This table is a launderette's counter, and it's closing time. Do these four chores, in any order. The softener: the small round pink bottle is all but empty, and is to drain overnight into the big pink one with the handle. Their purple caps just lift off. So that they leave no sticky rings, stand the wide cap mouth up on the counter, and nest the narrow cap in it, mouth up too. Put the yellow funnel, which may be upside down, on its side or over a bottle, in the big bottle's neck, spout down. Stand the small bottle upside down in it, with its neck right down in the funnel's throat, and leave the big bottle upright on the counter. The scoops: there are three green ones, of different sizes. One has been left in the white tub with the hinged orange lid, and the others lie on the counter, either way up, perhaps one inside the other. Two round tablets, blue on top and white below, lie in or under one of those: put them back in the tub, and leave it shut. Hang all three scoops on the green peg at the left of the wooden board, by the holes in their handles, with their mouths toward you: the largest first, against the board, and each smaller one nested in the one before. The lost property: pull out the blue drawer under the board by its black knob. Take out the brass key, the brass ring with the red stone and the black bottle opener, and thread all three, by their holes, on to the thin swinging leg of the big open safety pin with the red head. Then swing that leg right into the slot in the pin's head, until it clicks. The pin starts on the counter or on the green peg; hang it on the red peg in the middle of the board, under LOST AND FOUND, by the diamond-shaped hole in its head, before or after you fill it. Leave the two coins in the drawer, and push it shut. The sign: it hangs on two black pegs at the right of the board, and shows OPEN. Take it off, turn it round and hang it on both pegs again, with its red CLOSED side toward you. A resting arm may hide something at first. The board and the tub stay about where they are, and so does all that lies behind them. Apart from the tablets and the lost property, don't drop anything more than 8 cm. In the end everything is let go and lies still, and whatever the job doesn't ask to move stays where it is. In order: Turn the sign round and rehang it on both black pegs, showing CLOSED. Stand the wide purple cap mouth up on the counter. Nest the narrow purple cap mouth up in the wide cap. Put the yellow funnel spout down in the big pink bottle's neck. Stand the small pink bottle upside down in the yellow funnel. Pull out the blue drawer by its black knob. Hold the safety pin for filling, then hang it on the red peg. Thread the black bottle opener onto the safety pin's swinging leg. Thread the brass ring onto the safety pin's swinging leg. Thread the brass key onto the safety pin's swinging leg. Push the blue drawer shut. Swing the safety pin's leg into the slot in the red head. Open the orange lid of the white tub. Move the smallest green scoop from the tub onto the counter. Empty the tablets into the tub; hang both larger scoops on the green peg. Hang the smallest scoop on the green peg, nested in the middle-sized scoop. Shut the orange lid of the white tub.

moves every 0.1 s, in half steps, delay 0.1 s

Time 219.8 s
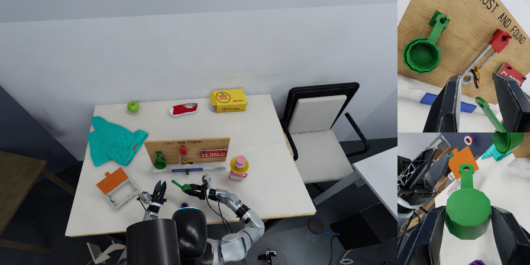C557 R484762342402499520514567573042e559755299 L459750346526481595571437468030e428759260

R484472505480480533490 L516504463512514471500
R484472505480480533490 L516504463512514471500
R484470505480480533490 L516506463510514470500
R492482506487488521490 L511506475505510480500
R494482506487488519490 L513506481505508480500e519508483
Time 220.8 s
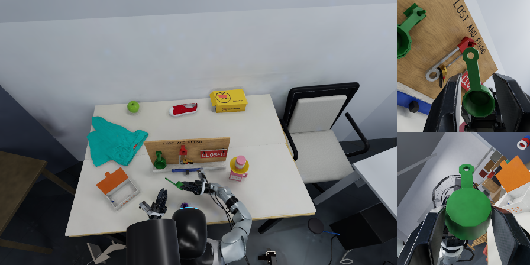C557 R478753343406467501473578557042e548756308 L462749337529460587546426451030e435762253

R490482503491490518490 L516502495501508486500
R492484504491490518490 L516502495501508486500
R494488506493492512490 L516502497501506490500
R500492506496496506490 L514506497498504494500
R500496504 L510506495496504496500
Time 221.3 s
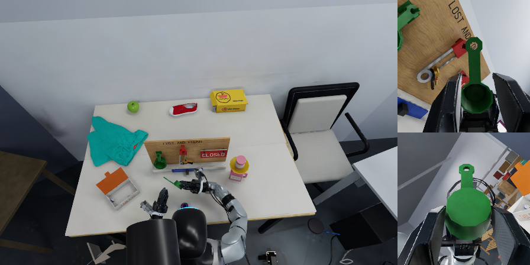C557 R476751343409458497463577552042e544755310 L464748337528456585540425448030e436764254

R500496502 L510506495496504496500
R500496502 L510506495
R498494502 L510506495
R498494502 L508504494
L504502496
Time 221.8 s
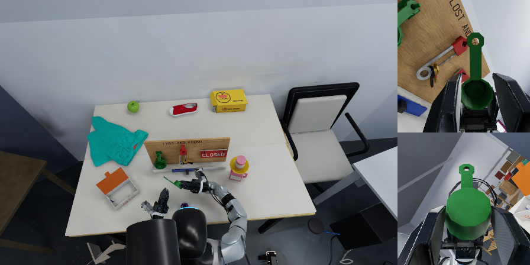C557 R476750343410457497462577551042e544755310 L465749337529457586538423449030e436764254

hold
hold
hold
L505492514
L509486527502500500500
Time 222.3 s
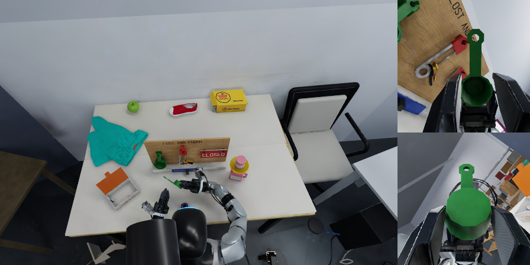C557 R476750343410457497462577551042e543755310 L465748337529457585538423448030e436764255

L512484533
L508492528
L505498520
L503498516
L503498516500498500500
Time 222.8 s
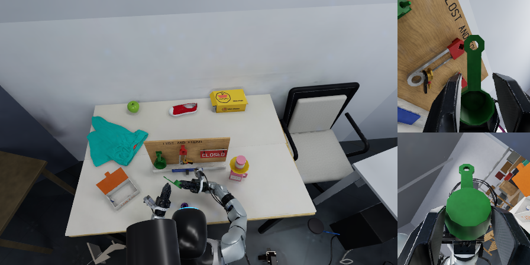C557 R476750343410457497462577551042e543755310 L467745342529456585537423447030e437766260

L503496516
L503498516
L505496516
L503498514
L502500508
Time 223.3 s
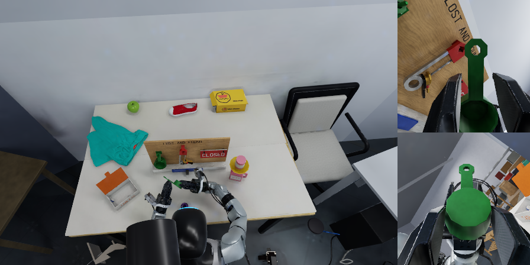C557 R476750343410457497462577551042e543755310 L468744345528455585536423447030e437767263

L500502504
L500500504500500502476
L500500504500500502476
L500500504500500502488
L500500502500498502493
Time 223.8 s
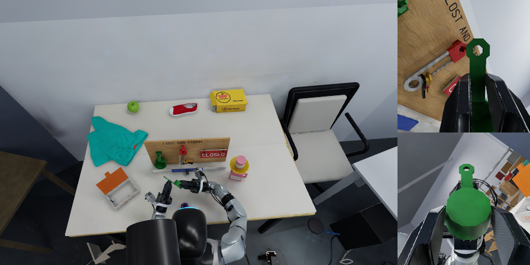C557 R476750343410457497462577551042e543755310 L468744346528456585536423448014e437767264

L500500502500500502493
L500500502500500502493
hold
hold
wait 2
R500502498500500500519
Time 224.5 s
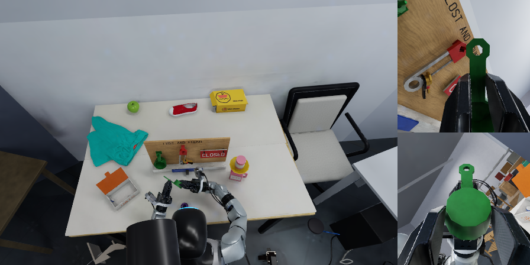C557 R476750343410457497462577551042e543755310 L468744346529456585537423447014e437767264

R500502498500500500519
R500500500500500500513
hold
hold
hold
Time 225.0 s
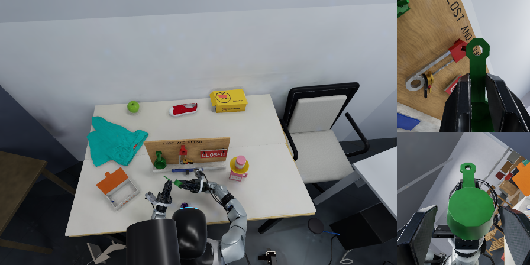C557 R476750343410457497462577551060e544755310 L468744346529456585537423448014e437767264

hold
R522510501 L494504492500498502490
R542520502 L491510483500496504490
R556532503 L486508495495490516490
R558534503 L485500511492486528490
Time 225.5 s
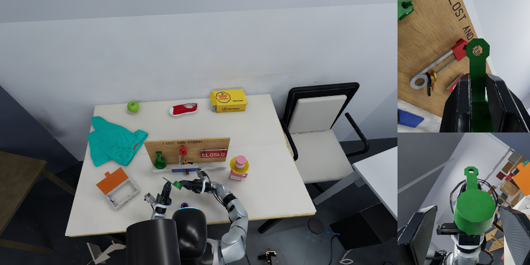C557 R482752343410457496461577551060e545755310 L467746345528459587541424450014e436766263

R538524502 L483498523490482536490
R518514501 L485500525490482536490
R506508500 L483500525490482536490
R504506502 L483500525490482536490
R504506502 L481500525488480535490
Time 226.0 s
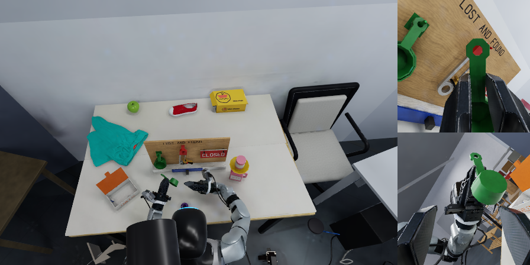C557 R486754343410457496461577551060e547754309 L463746350526473593567436462014e432763266

R504506502 L481502525488480535490
R504504502 L481502525488480535490
L481502527490480536490
L481500527490480536490
L479502527488480537490
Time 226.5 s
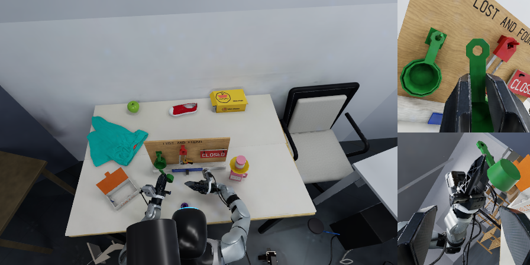C557 R486755343410457497461577550060e547754309 L459746356518487598586455478014e428760272

L479502525488480537490
L479502525488480537490
L479504525488480535490
L477504527488480535490
L477506527486480537490
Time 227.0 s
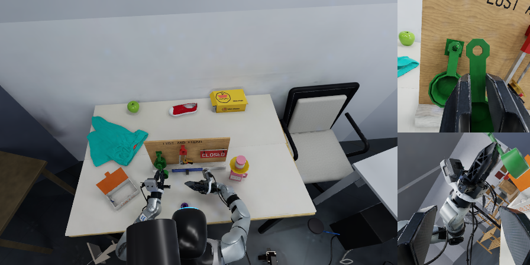C557 R487755344410457497462577551060e547754309 L456746362507498600598479493014e425756280

L472508529486478537490
L479514527489484525490
L483516525493490514490
L485512523498492508490
L489506521500494504490
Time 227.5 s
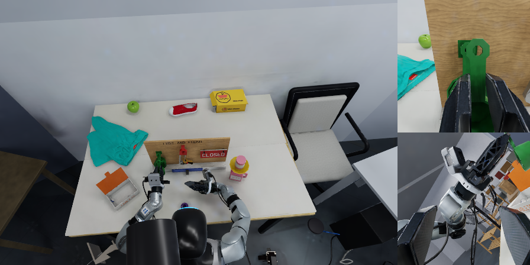C557 R487755344410457497462577551060e547754309 L453748367498505600600497503014e425754286

L491504520
L491504520500496504490
L491502520
L491498516
L491498510
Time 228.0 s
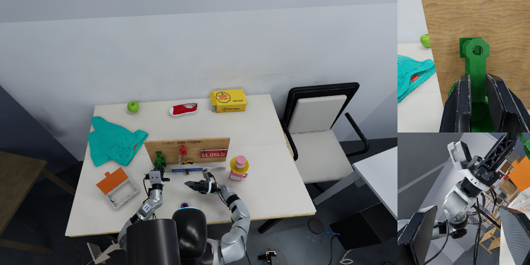C557 R487755344410457497462577551060e547754309 L453750370496506600600499504014e426754288

L494494506
L494492506
L494492506
L494492504
L496494504
